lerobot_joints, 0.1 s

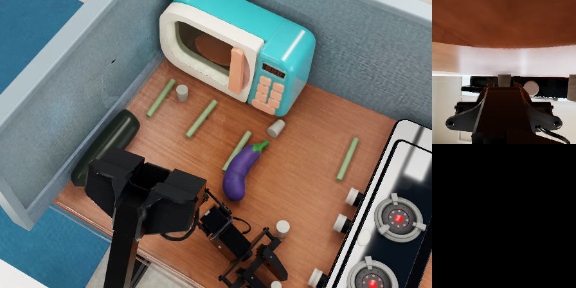R joints 10 34 34 -64 79 -21, 238 -99 26, -19 -91 -36, 98 -20 -2, 28. Camera -11 -160 857, 42 25 -87, 51 -86 0
{"j1.pos": 9.7, "j2.pos": 34.2, "j3.pos": 33.8, "j4.pos": -63.6, "j5.pos": 79.0, "j6.pos": -20.8, "grip.pos": 50}

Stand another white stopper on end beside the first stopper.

{"j1.pos": 9.6, "j2.pos": 34.2, "j3.pos": 33.8, "j4.pos": -63.6, "j5.pos": 79.0, "j6.pos": -20.8, "grip.pos": 52}
